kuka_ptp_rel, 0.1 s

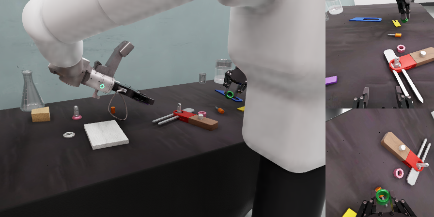R joints 99 50 -129 -75 19 -50 46, 421 -204 80, -13 55 -82, 59 71 38, 27. L joints -69 32 101 -45 -63 -18 -63, 523 71 68, -1 -88 -47, -100 1 0, 53. Camera -321 454 366, 83 -44 -34, -46 -89 0

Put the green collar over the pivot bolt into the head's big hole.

R: PTP_REL {A1 -2.98, A2 -1.91, A3 2.36, A4 2.81, A5 7.03, A6 1.73, A7 3.58}
R: GRIP(0.0)
L: GRIP(55.2)
